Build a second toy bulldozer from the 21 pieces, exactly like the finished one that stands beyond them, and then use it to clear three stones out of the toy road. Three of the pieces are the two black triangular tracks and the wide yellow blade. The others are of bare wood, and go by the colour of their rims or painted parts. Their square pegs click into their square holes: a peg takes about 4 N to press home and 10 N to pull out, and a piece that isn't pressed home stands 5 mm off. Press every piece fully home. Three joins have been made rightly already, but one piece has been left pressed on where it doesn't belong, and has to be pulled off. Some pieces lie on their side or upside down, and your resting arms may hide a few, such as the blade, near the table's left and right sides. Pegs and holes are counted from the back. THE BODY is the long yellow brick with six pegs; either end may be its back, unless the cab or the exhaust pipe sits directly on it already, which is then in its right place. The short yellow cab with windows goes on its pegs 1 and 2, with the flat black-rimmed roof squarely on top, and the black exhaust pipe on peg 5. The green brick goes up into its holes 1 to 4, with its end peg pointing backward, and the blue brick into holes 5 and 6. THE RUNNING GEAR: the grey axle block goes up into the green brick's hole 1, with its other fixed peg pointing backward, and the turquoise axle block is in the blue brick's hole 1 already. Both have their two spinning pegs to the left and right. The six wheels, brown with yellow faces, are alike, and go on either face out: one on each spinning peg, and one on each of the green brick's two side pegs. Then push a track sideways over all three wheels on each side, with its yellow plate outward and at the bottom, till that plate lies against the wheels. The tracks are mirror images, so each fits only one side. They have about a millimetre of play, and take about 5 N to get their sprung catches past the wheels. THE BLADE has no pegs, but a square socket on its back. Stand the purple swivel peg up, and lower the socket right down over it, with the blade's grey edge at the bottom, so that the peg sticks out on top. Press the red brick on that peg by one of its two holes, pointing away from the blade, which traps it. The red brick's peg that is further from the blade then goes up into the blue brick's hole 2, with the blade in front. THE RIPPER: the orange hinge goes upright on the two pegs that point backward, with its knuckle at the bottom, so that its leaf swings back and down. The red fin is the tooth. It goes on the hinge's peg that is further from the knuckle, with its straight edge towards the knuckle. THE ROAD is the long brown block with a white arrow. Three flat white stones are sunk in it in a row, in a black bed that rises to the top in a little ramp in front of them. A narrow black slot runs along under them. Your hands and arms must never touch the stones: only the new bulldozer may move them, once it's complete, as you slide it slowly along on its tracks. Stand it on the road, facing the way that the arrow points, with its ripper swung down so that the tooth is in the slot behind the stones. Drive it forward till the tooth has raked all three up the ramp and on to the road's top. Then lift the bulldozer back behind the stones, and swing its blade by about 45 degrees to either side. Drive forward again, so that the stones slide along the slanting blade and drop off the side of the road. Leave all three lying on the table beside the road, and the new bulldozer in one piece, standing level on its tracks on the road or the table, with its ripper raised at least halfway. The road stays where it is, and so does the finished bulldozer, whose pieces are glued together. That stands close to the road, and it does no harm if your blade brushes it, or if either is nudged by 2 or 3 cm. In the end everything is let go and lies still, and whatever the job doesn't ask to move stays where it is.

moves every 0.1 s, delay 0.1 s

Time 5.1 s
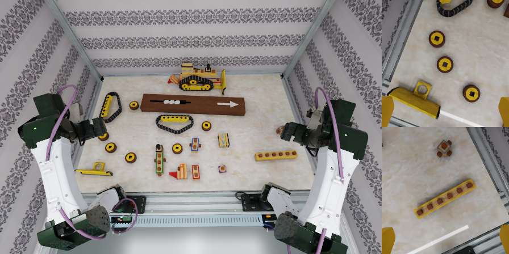C560 R598648325519589542592499461093 L401648329483588543593500537093

R497496497
R497496497
R497496497
R497496497
R497497497
R498498498
R499499499
hold
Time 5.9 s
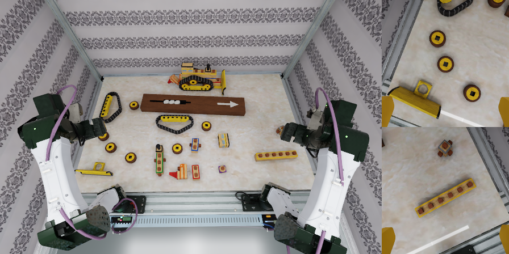C560 R597648324518589542592499462093 L401648329483588543593500537093

hold
R498494504501496499472
R496488507502492497472
R492480513504487495485
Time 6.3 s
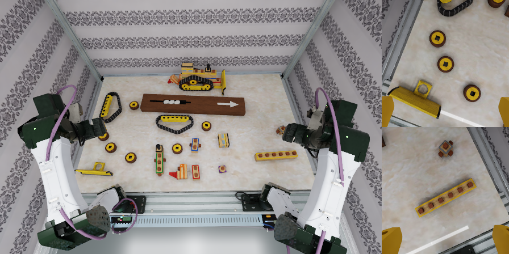C560 R597646324519588544593498464066 L401648329483588543593500537093

R489477517504483493500
R487475520504480492500
R487474520504479491500
R486475520503479490500
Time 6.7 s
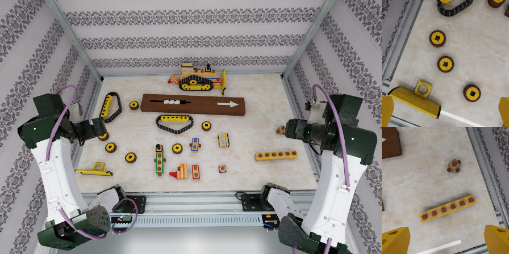C560 R593635329517582555598493481066 L401648329483588543593500537093

R485475520504478490500
R484474518504478489500
R484474517505479489500
R482475518505478489500
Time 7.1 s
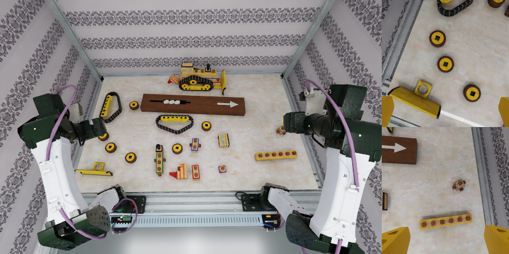C560 R588625333511576564598483503066 L401648329483588543593500537093

R481477518504479489500
R480484521502478489500
R479490524500478489500
R478498526497478489500
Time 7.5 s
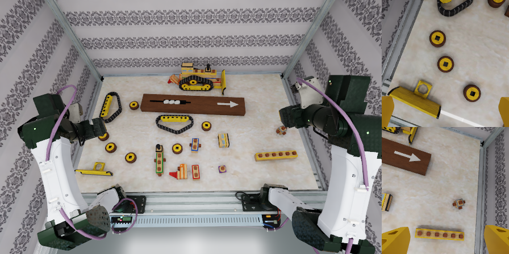C560 R581618338504572570593472524066 L401648329483588543593500537093

R477501527496478489500
R475503527496478489500
R474505527496478489500
R471504524497478489500
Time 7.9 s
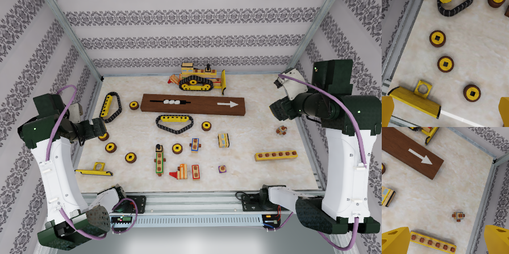C560 R573618346495575566581465546066 L401648329483588543593500537093

R470505524498478489500
R469507523498478489500
R469508523498478489500
R467508522499478489500
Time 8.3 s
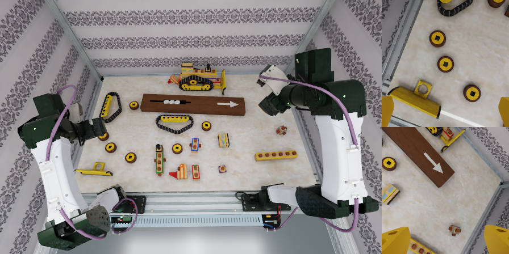C560 R563619352487577562564459565066 L401648329483588543593500537093

R466509521499478489500
R464511519499477489500
R463511519499477489500
R461513517499477489500
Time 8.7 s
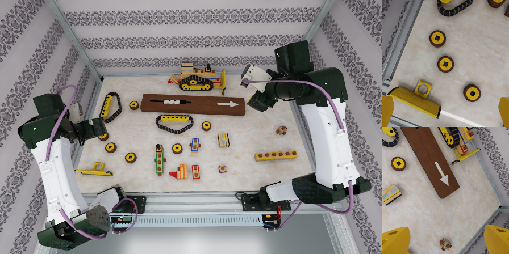C560 R552620356480579558543454578066 L401648329483588543593500537093

R459514516499477489500
R458515513499477489500
R458516511500478489500
R458517509500478489500
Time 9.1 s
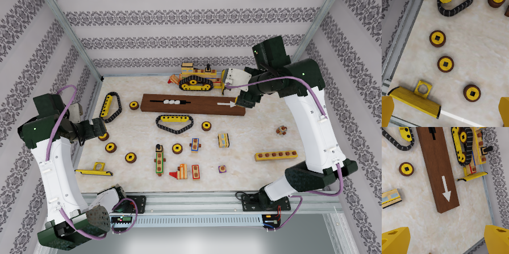C560 R539623360473581553518451585066 L401648329483588543593500537093

R457518508500478489500
R457518507501478489500
R456521505501478489500
R456522502501477489500
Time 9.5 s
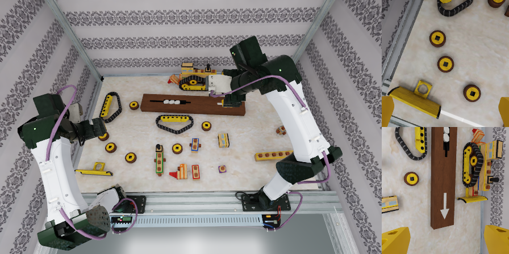C560 R525626360468583546493449586066 L401648329483588543593500537093

R455522502501477489500
R469518503501484491500
R469520500501485491500
R467521497501483491500
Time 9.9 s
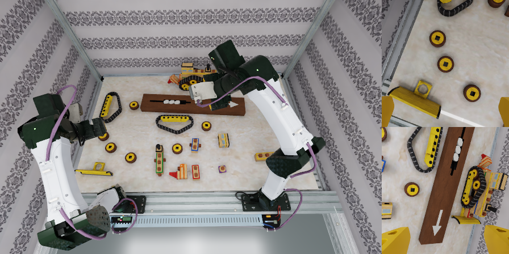C560 R514629359465584541472449581066 L401648329483588543593500537093

R471518499501487492500
R468522498501485492500
R466524496501484491500
R471521497501487492500
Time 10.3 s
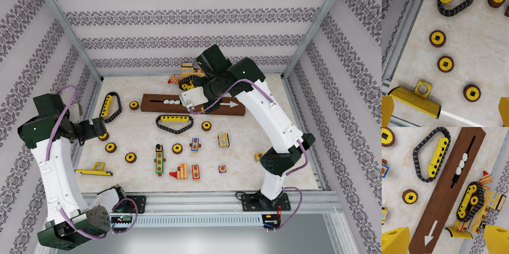C560 R506632357463585538458449575066 L401648329483588543593500537093

R467523495501485492500
R466525493501484491500
R472523494501487492500
R469527491501485491500
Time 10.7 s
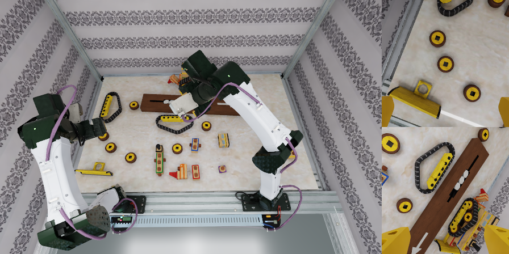C560 R494636353461586533443449564066 L401648329483588543593500537093

R469531489500484490500
R472529491500486491500
R472536490499487489500
R475540489498487488500
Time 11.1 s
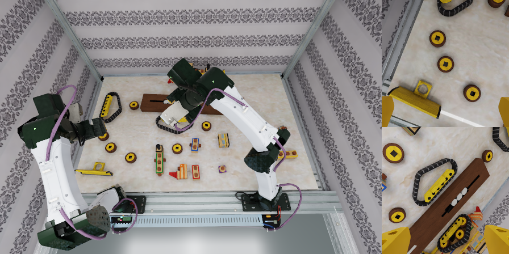C560 R486641349461588528431452554066 L401648329483588543593500537093

R475541489498487488500
R483535492498491490500
R487532493498493491500
R490529494499494492500
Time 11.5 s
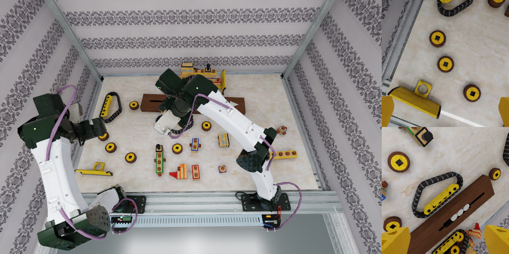C560 R480647346464590523422457546066 L401648329483588543593500537093

R489532494498494491500
R488535494498494490500
R489536496497495490500
R492531497498496491500
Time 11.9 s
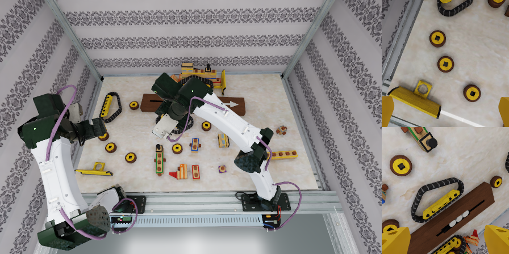C560 R477651344466592520418460542066 L401648329483588543593500537093

R494526497499497493500
R495523496499497493500
R494524496499497493500
R494525496499497493500
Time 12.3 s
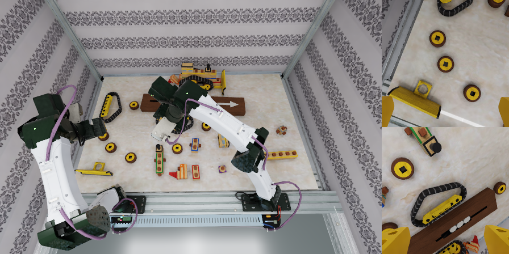C560 R476653343467592519416462539066 L401648329483588543593500537093

R495525498498498493500
R496524499498499493500
R497523500498500493500
R498520500499500494500
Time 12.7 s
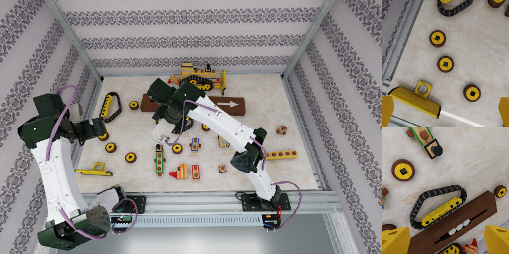C560 R475655342467593518415463538066 L401648329483588543593500537093

R499518499499500494500
R500518499499500494500
R500518499499500494500
R500518499499500494500
R500518499499500494500
R500518499499500494500
R500518499499500495500
R500516499498500495500
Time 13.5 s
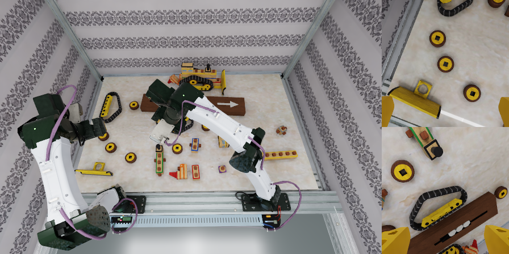C560 R475656342468593518415464538066 L401648329483588543593500537093

R500511500499500497500
R500505501
hold
R494513493499496497500
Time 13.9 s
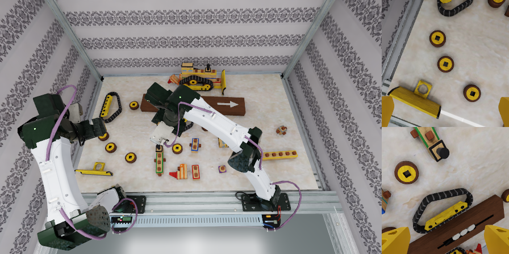C560 R475659342471594516414467538066 L401648329483588543593500537093

R488525487498492494500
R484534482498489492500
R482542480497487490500
R484542480497486490500
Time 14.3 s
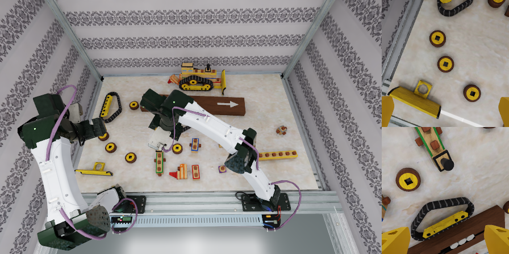C560 R471665338475596513409472531066 L401648329483588543593500537093

R486538482498487491500
R487536481498487491500
R487535479498486492500
R488533479498486492500
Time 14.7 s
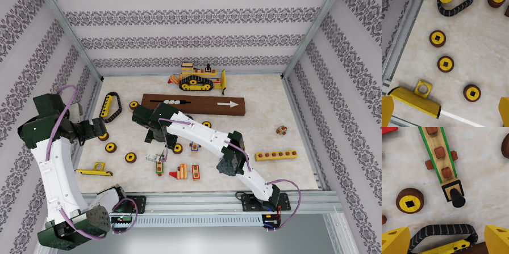C560 R466679330485599506403484517066 L401648329483588543593500537093

R490531479498487493500
R492528482498488494500
R494524484499489494500
R495522487499491495500
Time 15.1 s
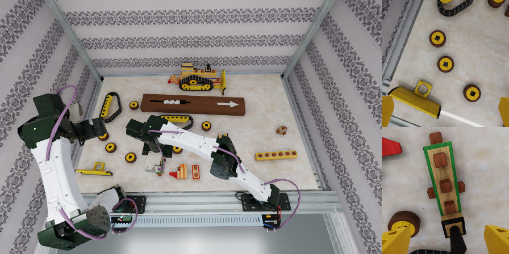C560 R463689323492600503400491504066 L401648329483588543593500537093

R497516492499494496500
R498512494499495497500
R498509495500496498500
R499509495499496498500
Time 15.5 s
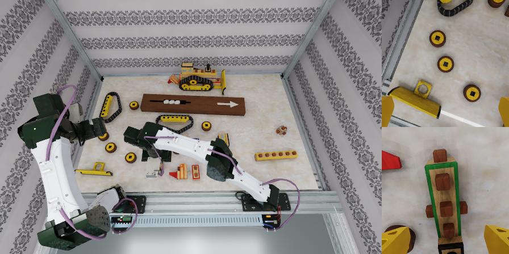C560 R462693320495600501400495499066 L401648329483588543593500537093

R498510494499496498500
R499512494499496497500
R499513494499496497500
R499511494499496497500
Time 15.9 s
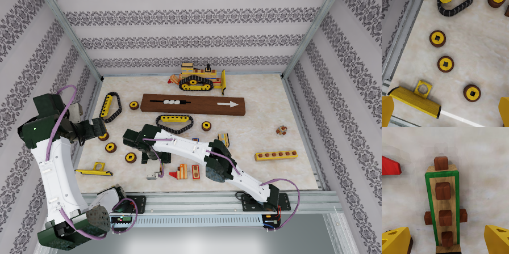C560 R462696318497600500400497495066 L401648329483588543593500537093

R499508495500497498500
R499506497
R500503499
R500503500
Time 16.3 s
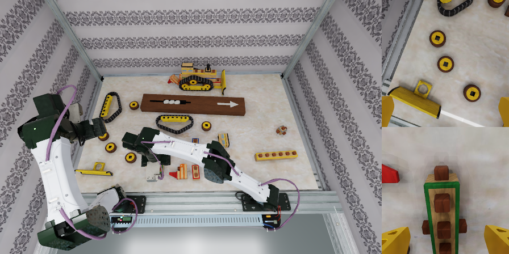C560 R461697317498600500400498493066 L401648329483588543593500537093

R500503500
R500503500
R500503500
R500503500
R500503500
R500502500
R500502500
R500502500
R500502500
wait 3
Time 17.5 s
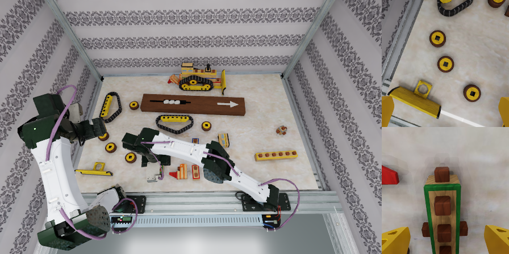C560 R461698317499600500400499492066 L401648329483588543593500537093

hold
hold
hold
hold
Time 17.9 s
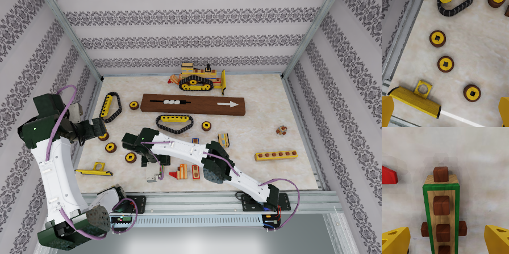C560 R461698317498600500400498492066 L401648329483588543593500537093

R497501501501498502500
R494503503502497504500
R494511503502497504500
R497515502501498503500
R497507502501499504500
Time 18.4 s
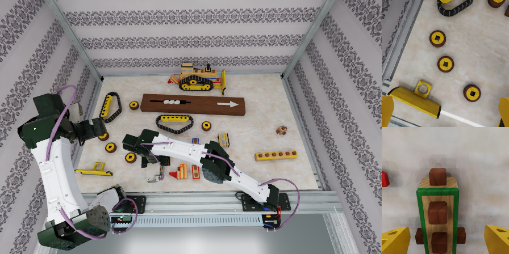C560 R461704317499600500401499490066 L401648329483588543593500537093

R495501502501500505500
R494498502502500505500
R496497502502500505500
R498497501501500504500
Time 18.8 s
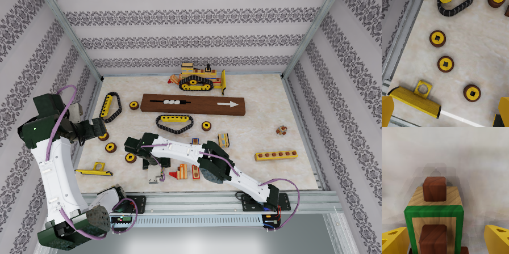C560 R460708317498600501401498489066 L401648329483588543593500537093

R499494501501500504500
R498490501501500504500
R501491501501500502500
R503493500500501500500
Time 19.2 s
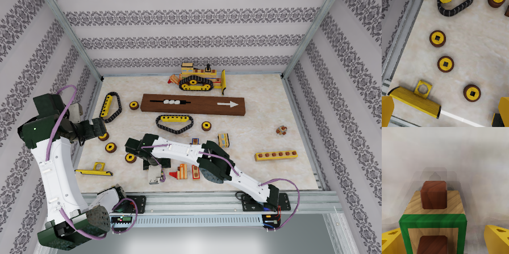C560 R460709317498600501401498489066 L401648329483588543593500537093

R506494499500501499500
R506494499
R506494499
R506494499
R506494499
R506494499
R506494499
R506494499
R505494499
R503494500
